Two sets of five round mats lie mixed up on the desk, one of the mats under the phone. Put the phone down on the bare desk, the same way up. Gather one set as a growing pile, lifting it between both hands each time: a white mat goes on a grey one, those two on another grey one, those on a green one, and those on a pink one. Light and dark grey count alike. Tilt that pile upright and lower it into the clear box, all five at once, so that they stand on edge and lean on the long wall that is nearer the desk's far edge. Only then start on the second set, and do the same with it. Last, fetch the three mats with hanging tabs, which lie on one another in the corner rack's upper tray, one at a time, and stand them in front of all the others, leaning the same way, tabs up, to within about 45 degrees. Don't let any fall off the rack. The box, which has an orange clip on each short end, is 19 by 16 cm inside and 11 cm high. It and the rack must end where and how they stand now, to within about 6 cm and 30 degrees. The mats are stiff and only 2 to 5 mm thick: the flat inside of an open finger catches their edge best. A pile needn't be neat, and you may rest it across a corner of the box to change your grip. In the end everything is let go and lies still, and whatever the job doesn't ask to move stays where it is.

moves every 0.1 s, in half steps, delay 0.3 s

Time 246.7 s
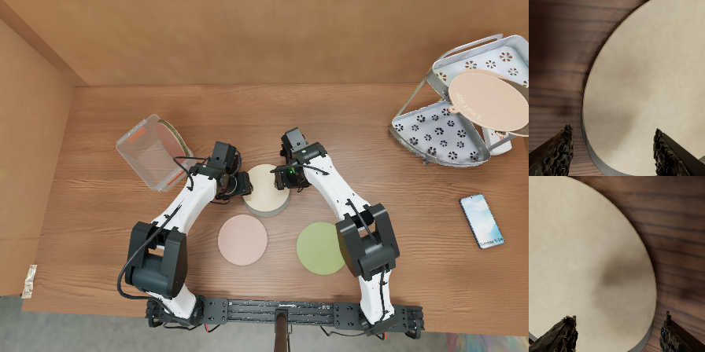C573 R501727305469595496594532515050 L470727301531595506594468515049

R504520494 L495528478490500503500
R502518496 L495528478490500503500
R502518496 L495528478490500503500
R502518496 L495528478490500503500
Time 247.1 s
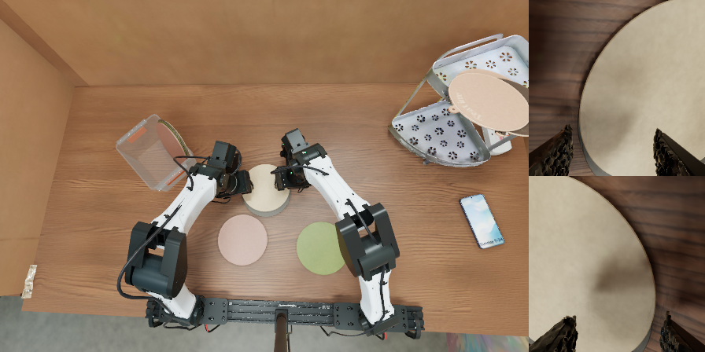C573 R501728305469595496594532515050 L470727302531595508594468514049

R502518496 L495528478490500503500
R504518494 L495526480492500502500
R504516494 L497518488
R502514496 L498508496
R502510498
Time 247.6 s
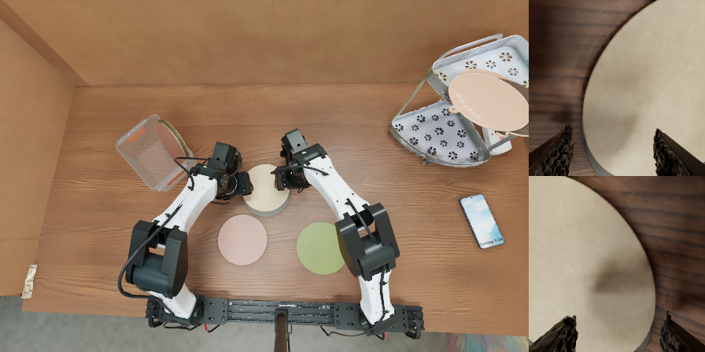C573 R501729305469595496594532515050 L469730300531595504594469515049

R502510498
R502510498
R502510498
R502508498
R500506500
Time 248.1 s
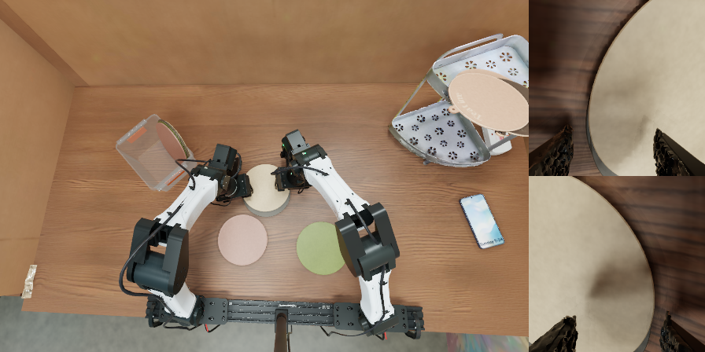C573 R501729305469595496594531514050 L469730299530595504594469516049

R500502500
hold
hold
hold
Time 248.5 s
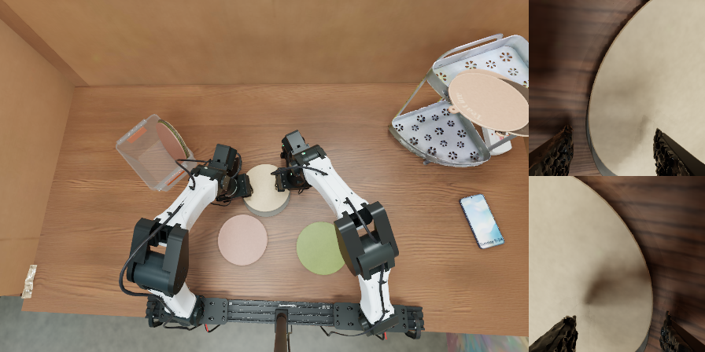C573 R501730304469595495594531514050 L469730299530595504594469515049

R494504500500502500500 L506506500
R490510499 L510510499
R490512497 L512512499
R490512495 L514512495
R488510493 L516510497
R484512491 L518510497
